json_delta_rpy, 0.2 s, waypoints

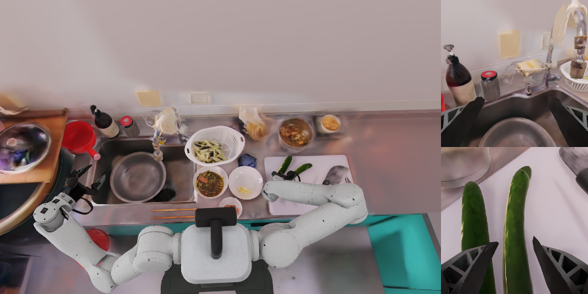R 355 -386 256, 43 -49 -76, -76 -65 -1, 49. L 358 520 457, 86 -43 -27, -45 -89 -1, 82. Camera -96 -3 1537, 45 -2 -89, -4 -100 1

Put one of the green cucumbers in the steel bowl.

{"right": {"position": {"x": 5.8, "y": -4.5, "z": -23.5}, "rotation": {"roll": -0.5, "pitch": 0.5, "yaw": -0.3}}}
